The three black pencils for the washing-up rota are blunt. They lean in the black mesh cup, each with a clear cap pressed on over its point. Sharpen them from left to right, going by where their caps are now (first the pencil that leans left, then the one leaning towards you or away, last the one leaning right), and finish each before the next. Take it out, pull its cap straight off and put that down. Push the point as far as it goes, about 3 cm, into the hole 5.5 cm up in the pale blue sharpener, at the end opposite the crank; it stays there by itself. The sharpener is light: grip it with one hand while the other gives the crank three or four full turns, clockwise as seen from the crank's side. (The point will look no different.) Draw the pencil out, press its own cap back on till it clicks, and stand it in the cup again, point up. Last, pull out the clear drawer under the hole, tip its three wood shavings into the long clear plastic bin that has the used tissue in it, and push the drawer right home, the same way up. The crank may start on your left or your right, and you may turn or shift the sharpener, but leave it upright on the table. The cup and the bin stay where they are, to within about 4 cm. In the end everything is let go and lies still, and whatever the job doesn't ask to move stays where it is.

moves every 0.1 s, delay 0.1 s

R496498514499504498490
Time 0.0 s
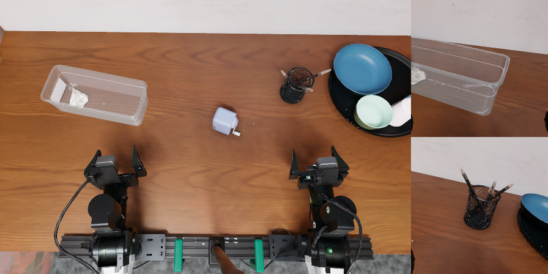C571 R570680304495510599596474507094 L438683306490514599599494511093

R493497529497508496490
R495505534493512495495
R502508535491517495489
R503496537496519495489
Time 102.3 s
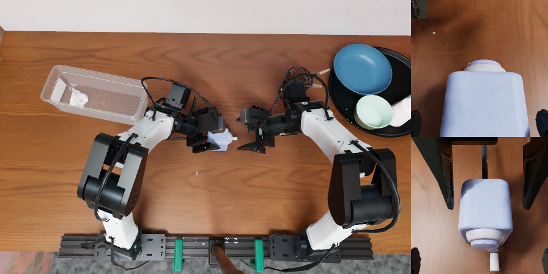C571 R522698320418557497495498600085 L509710323576565498498499400081

L505481508505500499500
L505481508505500498500
R489507502499502502500 L493490508504501497500
R478515503498504505500 L481499509503503496500
R479516498494505504500 L481501508502503496500
R479519492490504502500 L479503509503504496490
R480518496492504500500 L481499507504505495490
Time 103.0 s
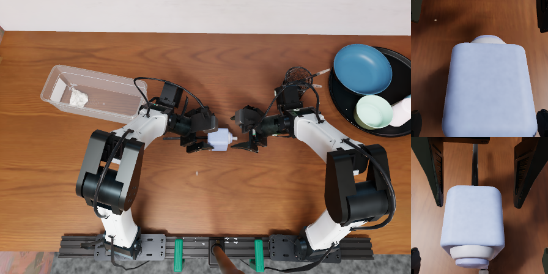C571 R516703322416554501497493600085 L503713323576564496497497400077

R484514497493503499500 L486494509505504495495
R485514495493503498500 L491492510507504496474
R486513498495503498500 L495491509506503497474
R486514497495503498500 L494492509505502497488
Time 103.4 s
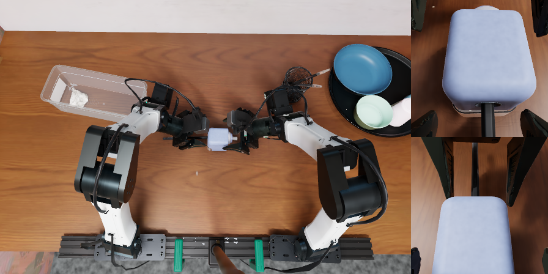C571 R510706323415553501498495600085 L499714323578563495495499400047

R491512496495503497500 L495492509504501497500
R497508497495503497500 L498491510504501497500
R499505499496503497500 L500488511504501497500
R500504499498502498500 L501491508503501498500
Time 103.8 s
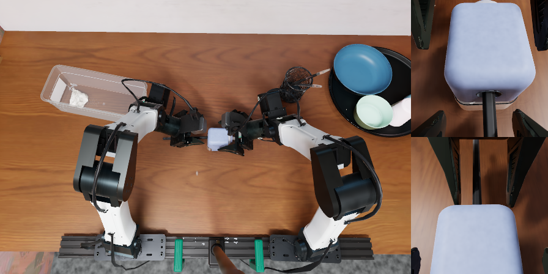C571 R508708322415553500499498600085 L498714324578562495494500400047

R500504499 L501494505
R500504499 L501497502502501499500
R499504499499500498500 L501499499501501500500
R500504499 L501501497500502500500
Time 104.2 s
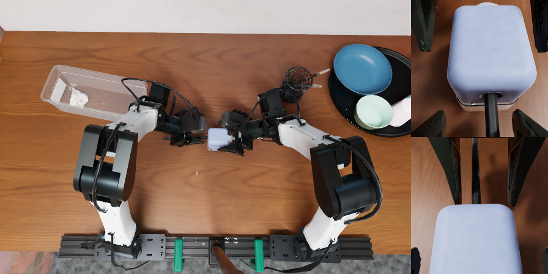C571 R508708322415553500499498600085 L498714324578562495494500400047

R499503499 L501502496
L500502497
L500501498
hold
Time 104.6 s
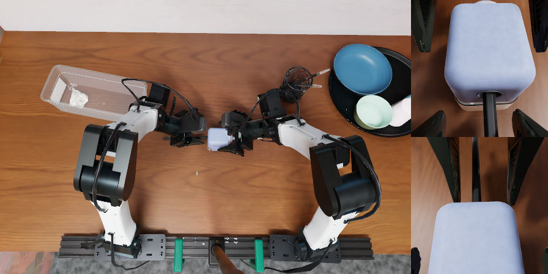C571 R508709322415553500499499600085 L498715323578562495494500400047

hold
hold
R500501500
R501501501 L500500500
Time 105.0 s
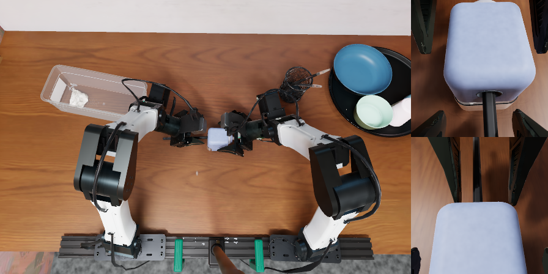C571 R508709322416554500499499600085 L498715323578562495493500400047

R501500501501500500460 L500499501500500500460
R500500501501500500460 L500499501500500500460
R500500501501500500460 L500498501501500500477
R500500501500500500460 L500498503501500500493
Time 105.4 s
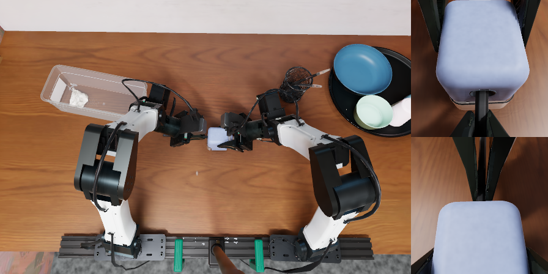C571 R508709322416555500499499600057 L498715323578562494493499400007

R500500501500500500460 L501498502501500500494
R500500501501500500460 L501498502501500500494
L500499502
L500498503
L500498503
L500498503
L500498502
L492498503
L483498503
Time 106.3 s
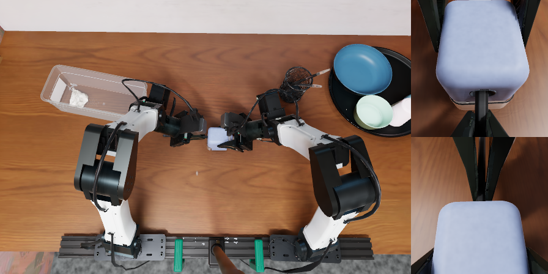C571 R508709322416555500499499600057 L497715323578562494492499400007

L478498505
L479498507503500500494
R502500501 L483497508504501499494
R502500501 L490496508504501499494
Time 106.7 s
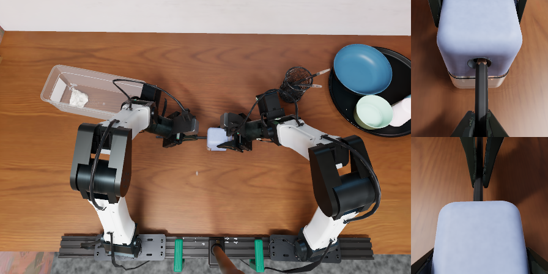C571 R508709321416554500499498600057 L491716322577563493493497400007

L491495509505501499494
L492494508504501499494
L490494509504500499494
L490494509504500499494
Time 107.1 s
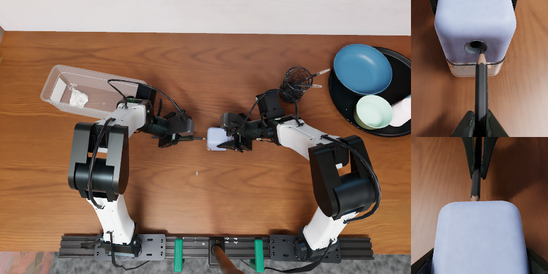C571 R508709321416554500499498600057 L488716322577563493492498400007

L490494509503500499494
L491494509503500499494
L494495509504500499494
L497495508504500499494
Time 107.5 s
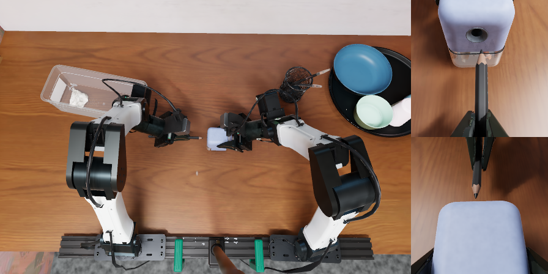C571 R508709321416554500499498600057 L485716322578563493492498400007

L499495507
L499495507
L499495507
L499495507
L499495507
L499495507
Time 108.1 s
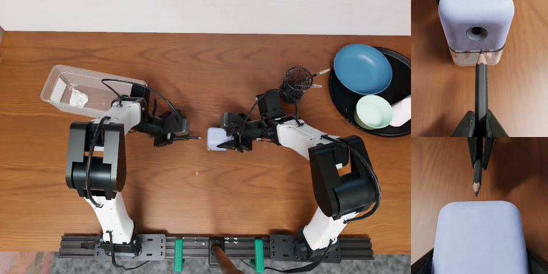C571 R508709321416554500499498600057 L485716323578563493492500400007

L499496505
L500497503
L500498502
hold
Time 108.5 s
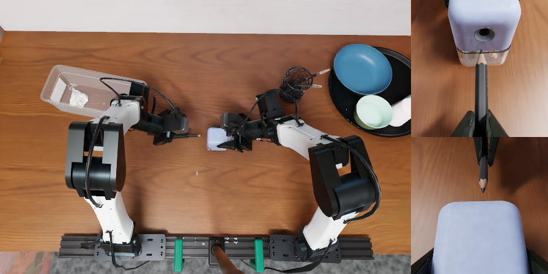C571 R508709321416554500498498600057 L485715324578563494492501400007

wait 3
R499496504
R498493507501500500490
R498493508502500500524
R498493508502500500524
R498493508501500500520
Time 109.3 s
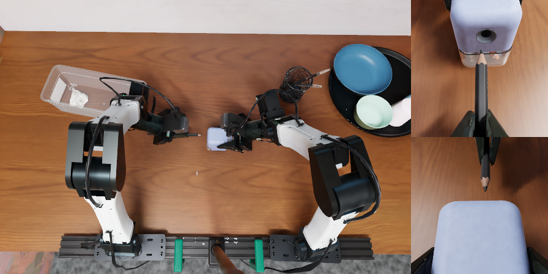C571 R508710322417555500498497600079 L485715324578562495492501400007

R497491507
R496490508
R495489508501500503500
R495489508501500503500
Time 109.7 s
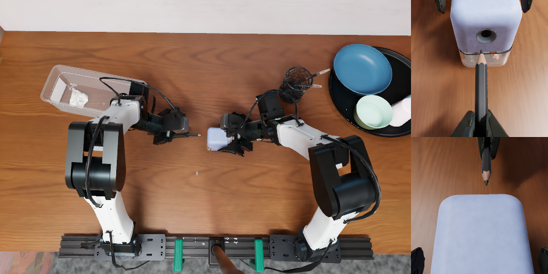C571 R508710321417556500498498600080 L485715324578562495492501400007

R495489508501500503500
R513469509503501504500
R530450510505501505500
R534444498507509504490 L494479505503499500494
R527445487509514502490 L489457510506498500494
R507461461502521499482 L488448513508498501494
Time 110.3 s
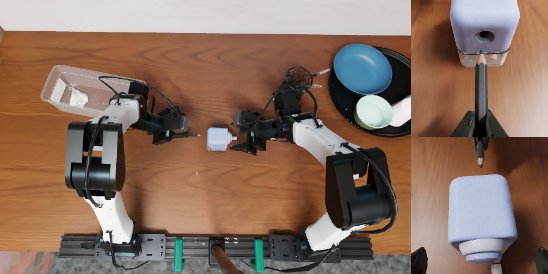C571 R519699318418557508506494600071 L483712324578562494494498400007

R493477450495528497487 L491446514509499501494
R477494453490531497482 L502462515504499501494
R469505462488534498488 L510477518499498502494
R467526476485534496489 L515480523497497503494
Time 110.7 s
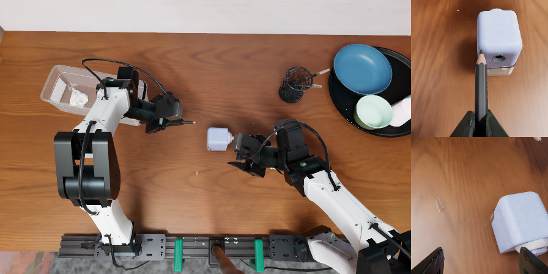C571 R512695300423559525524490597047 L481697331578562500496505400007

R468539484484533494494 L518482525496496503494
R465534494488532496492 L518485525495495504494
R460525498492531498495 L517485525495494504494
R473509505496525501500 L512491517495495504494
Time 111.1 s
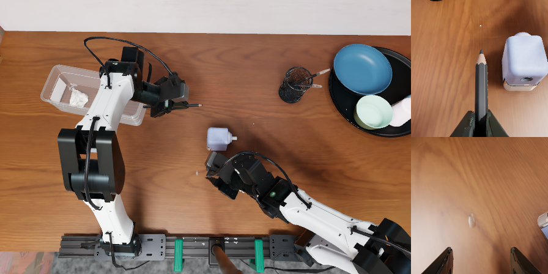C571 R498707291435568533543497590037 L487689341577563503499505400007

R486494513498520503500 L507498507495497503494
R495488515501513504500 L504509497495499503494
R497494508501506502500 L503516494496501503494
R496496503500503502500 L503515493496501503494
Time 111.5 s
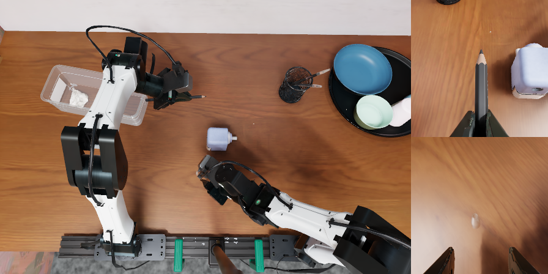C571 R498711292442571541555497584037 L487687343577564503502503400007

R494495502500502502500 L503515492496501503494
R494495502500502503500 L503514493496501503494
R494495501499502503500 L503514493496501503494
R494496501499501503500 L503513493496501503494
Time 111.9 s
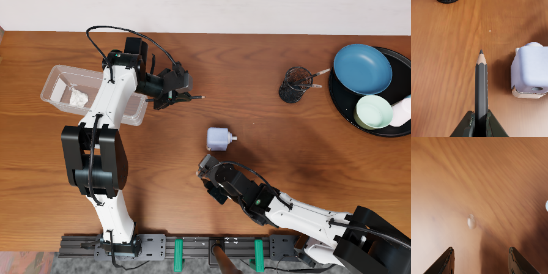C571 R498710293442570542555496583037 L487688343577564503502503400007

R494496501499501502500 L503513493496501503494
R494496500 L503512493497501503494
R494496501499501502500 L503512493497501503494
R494496501499501502500 L503512493496501503494
R494496500 L504512493496501503494
R494496500499501502500 L504512493497501502494
R494496501499501502500 L504512493497501502494
R494496501499501502500 L504512493496501502494
R494496501499501503500 L504511493497501502494
R494496500499501502500 L504511493497501502494
R494496500 L504511493497501502494
R494496501499501502500 L504511493497501502494
R494496501499501502500 L504511493497501502494
R494496500499501502500 L503509495498501502494
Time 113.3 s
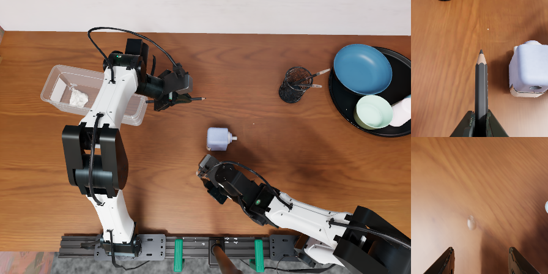C571 R498710293442570542555496583037 L488689342576564501501501400007

R494496500499501502500 L501506498
R494496500 L500503499
R494496500499501502500 L500503500
R494496500499501502500 L500503500
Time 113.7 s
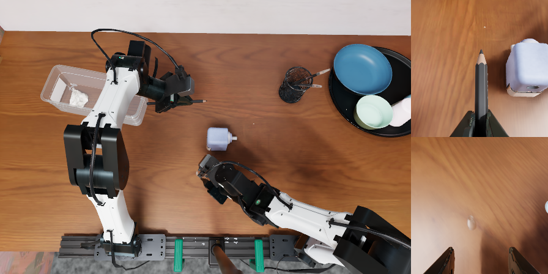C571 R498710292442570542555496583037 L488690341576565501500501400007

R495496501499501502500 L500503500
R495496502 L500502500
R496496503 L500503500
R496496503 L500502500
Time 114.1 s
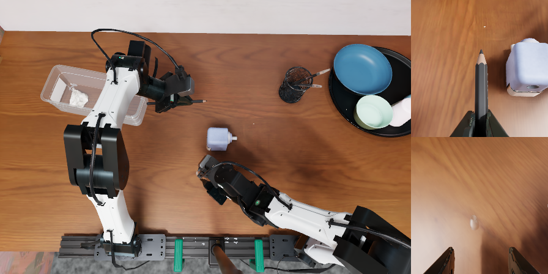C571 R498711292442570541556497583037 L488690341576565501500501400007

R496495502 L500502500
R496495502 L500502500
R485499507500501504500 L500502500
R475502512501502506500 L500502500
R473506514501502505500
R476506514501501503500
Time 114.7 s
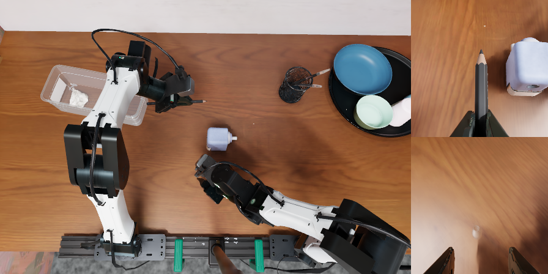C571 R494714294441569542556499583037 L488691341576566501501500400007

R480505514501501503495
R481504513501501503495
R485500510501501503500
R487494509501501503500
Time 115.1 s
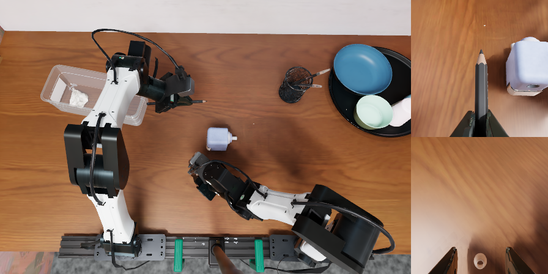C571 R490719296441570542557499582033 L488691341576566501500500400007

R488489508502501504500
R490490506502500503500
R494495504
R496497502501499501500
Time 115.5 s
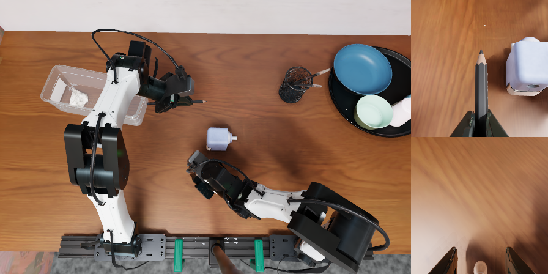C571 R489718297441569542557499582033 L488691341575566501500500400007

R498500501
R501502499501499499500
R503504498
R503504498
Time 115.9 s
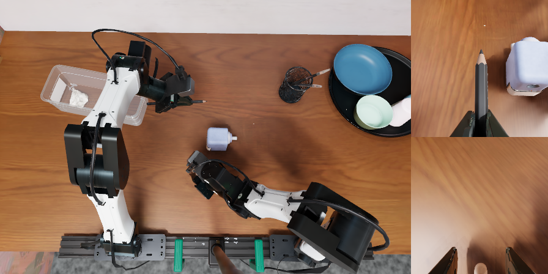C571 R489718297441569542557499582033 L488691341575566501500500400007

R503504498
R502503498
R501503498
R501503499
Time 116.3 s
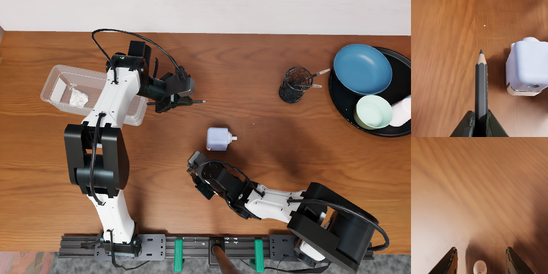C571 R490718297441569542557499582033 L488691341575566501500500400007

R501502499
R501502499
R501502499
R501502499
R501502499
R501502499
R501502499
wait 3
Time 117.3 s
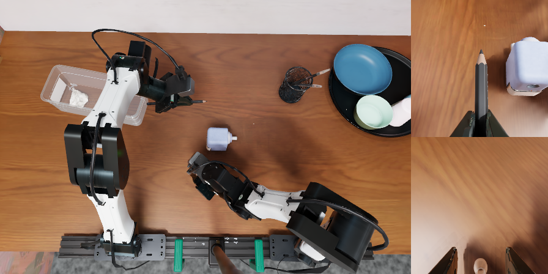C571 R490719296441569542557498582033 L488691341575566501500500400007

hold
R495488504501500502500
R489476508503500505500
R489476508503500505468
R488475509504500506468
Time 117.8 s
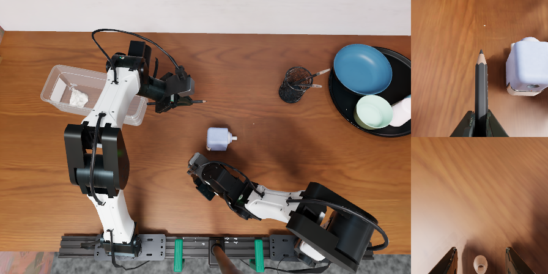C571 R490719296441569542557498582010 L488691341575566501500500400007

R488477508503500505491
R490479507503500505492
R489479507503500505492
R489479507503500505492
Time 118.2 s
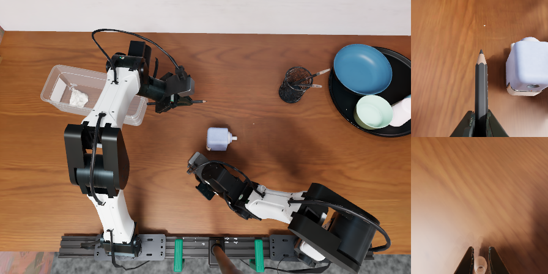C571 R490718296441569542557498582009 L488691341575566501500500400007

R489479507503500505492
R489479507503500505492
R491461508502501506492
R493443508500501507492
R498432516497506515492
R505435522493511521492
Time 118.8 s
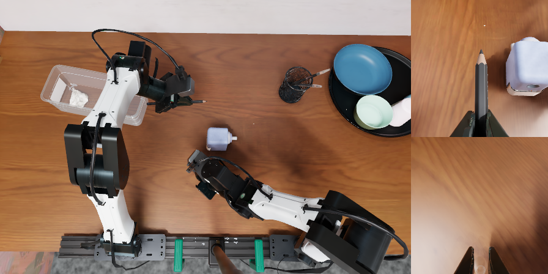C571 R490707297440568542557499582009 L488691341575566500500500400007

R517456524486515524492
R521471521482516525492
R522476519479516526492
R522478516478516527492
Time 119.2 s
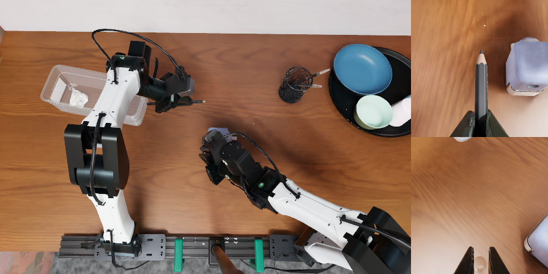C571 R497695307434559547569522569009 L488691341575566500500500400007

R520478516478516528492
R519479516478515529492
R516483520477515528492
R513486524476515528492
